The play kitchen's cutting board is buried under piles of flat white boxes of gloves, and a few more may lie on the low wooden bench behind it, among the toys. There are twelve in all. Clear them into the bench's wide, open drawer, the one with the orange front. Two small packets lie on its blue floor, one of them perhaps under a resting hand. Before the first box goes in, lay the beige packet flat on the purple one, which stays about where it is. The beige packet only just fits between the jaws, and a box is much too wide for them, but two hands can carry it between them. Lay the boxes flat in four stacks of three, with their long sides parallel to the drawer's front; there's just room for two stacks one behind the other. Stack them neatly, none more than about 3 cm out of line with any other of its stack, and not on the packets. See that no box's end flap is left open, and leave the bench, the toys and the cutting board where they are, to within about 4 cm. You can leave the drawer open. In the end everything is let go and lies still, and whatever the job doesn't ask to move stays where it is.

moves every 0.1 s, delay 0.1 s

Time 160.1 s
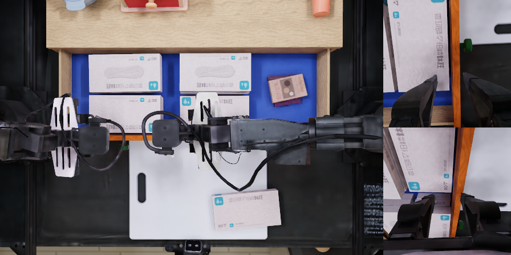C589 R502666252467594501502502400035 L449664249535594501500501400035

R531497477 L525501477500497501500
R536496471 L529502471500498501500
R525497479 L519502479
R526499480 L519502480
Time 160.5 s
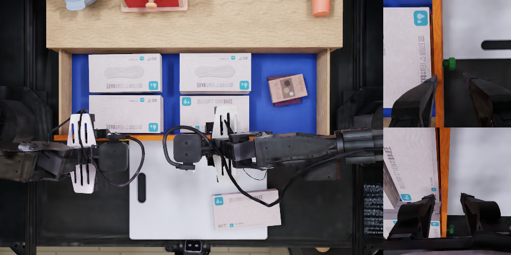C589 R511665245467594501503502400035 L458664242534594502503501400035

R531501478499499501500 L523503478500499500500
R537501472 L528504471
R527500477 L520503478
R527503480500498500500 L520505479500500500500
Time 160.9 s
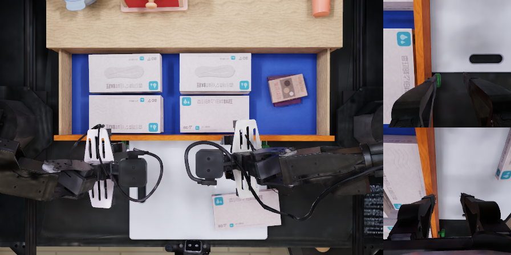C589 R520665239466594500503501400035 L466665235534594502504501400035

R532507479 L523507476
R536509474500498499500 L527508471500499500500
R527507479 L519506478
R527508481 L519507478
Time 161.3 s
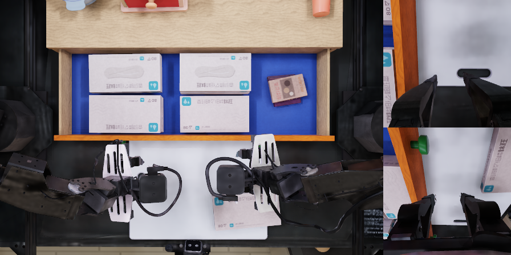C589 R529667231466594500504501400035 L474667228534594503505501400035

R531511481500499500500 L523509477500499500500
R537513475 L526511473
R528510481 L518507478
R528510482500497500500 L518507478500499499500
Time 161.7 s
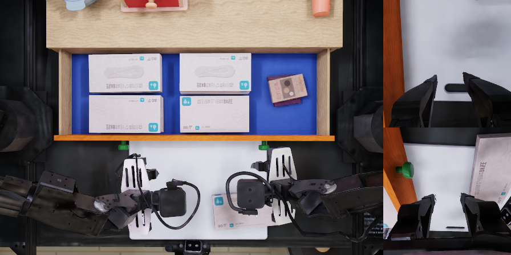C589 R538670225466594499505501400035 L482670220533594503506501400035

R531512481 L522508476
R537514477 L525511471
R528511482500497499500 L518507478
R528511484501497499500 L518507479499499500500
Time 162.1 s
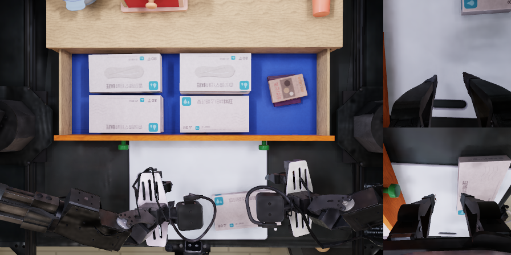C589 R547673218465594498506500400035 L490674213534594504507501400035

R531513483 L522506476
R536514479501497499500 L525508472
R529512485501497499500 L517505477
R525510488 L514503480
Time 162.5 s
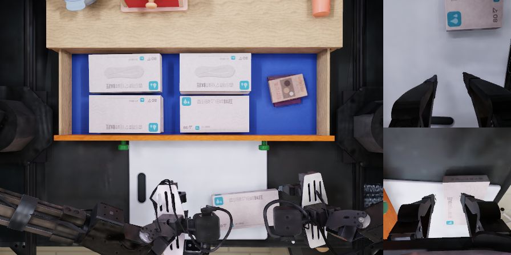C589 R556676211465594498508500400035 L498677206534594504508501400035

R523510490 L514503481500499500500
R523510490 L513503482
R520510492502498499500 L511502484
R518510496502498499500 L508500486
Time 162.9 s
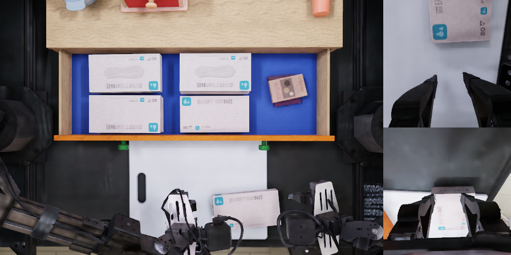C589 R562677206465593496508499400035 L503680201533594505509502400035

R514510499502499498500 L506498488
R508510501502499498500 L505498492
R502510503503499498500 L506498495
R499511503503500498500 L507497496
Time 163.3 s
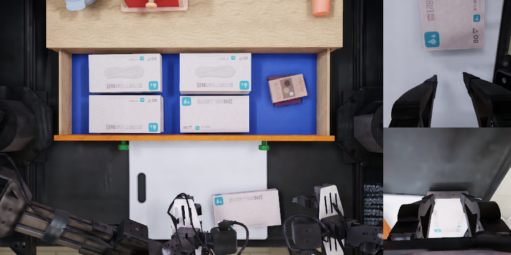C589 R565678204465593495510499400035 L505681199533594505509502400035

R496510503 L507498497
R494508501 L508498498
R495505501 L505497499
R498503501 L503495501
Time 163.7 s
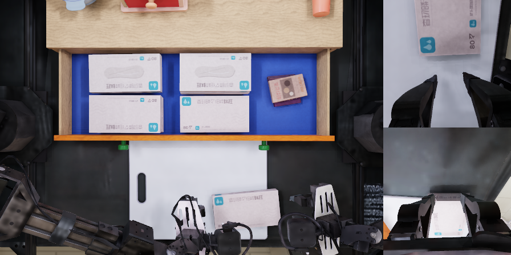C589 R564680204466594497510500400035 L508682198533594504509501400035

R500503501 L502495501
R500503501 L502494500
R501504501 L502494500
R501504501 L501495500
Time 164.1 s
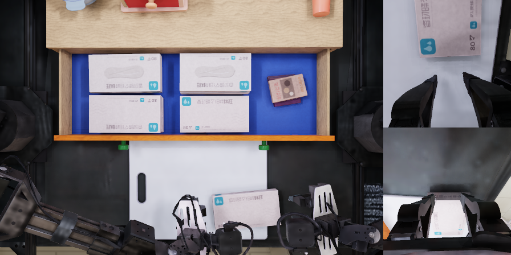C589 R563680204466594497510500400035 L508682198533594504509501400035

R501502501 L501495500
L501495500
L501495499
L500496500
L500496500
L500496500
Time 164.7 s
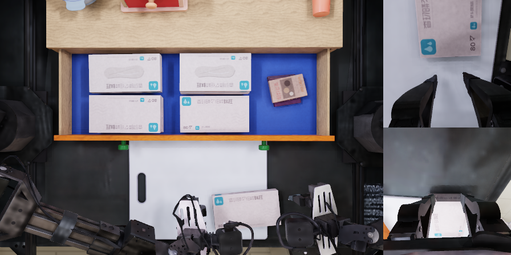C589 R563681204466594498510501400035 L508682198533594504509501400035

hold
hold
hold
hold
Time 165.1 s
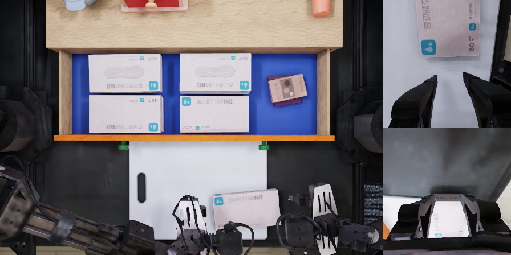C589 R563681205466594498510501400035 L508681198534594504509501400035

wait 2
R497508499 L506508500500500499500
R494514497 L513514499
R493518496 L514520498499501499500
R493518498 L512523499
R493512499 L507518499
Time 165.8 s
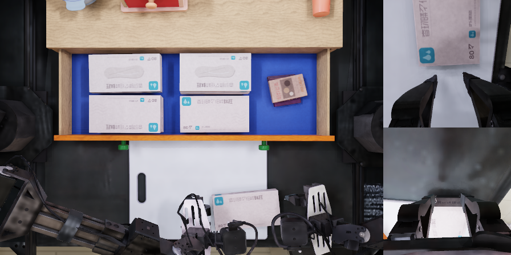C589 R562685203466594498510501401035 L511684198535594503509500400035

R493507500499501500500 L505512499
R490503501499502501500 L509509504
R486500500 L514507509501500499500
R488498499499501502500 L514505512
